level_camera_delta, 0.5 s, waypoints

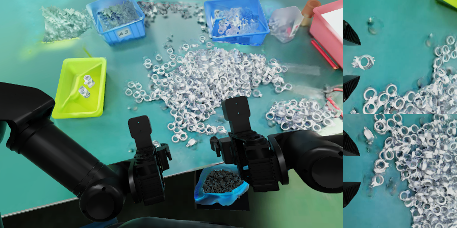R 110 581 190, -11 87 48, 98 0 22, 41. L -105 620 173, -12 87 49, 97 0 22, 48. Camera 698, -7 90 43, 100 8 0

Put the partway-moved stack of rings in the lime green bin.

R503499500500500500501 L502502501500500500501
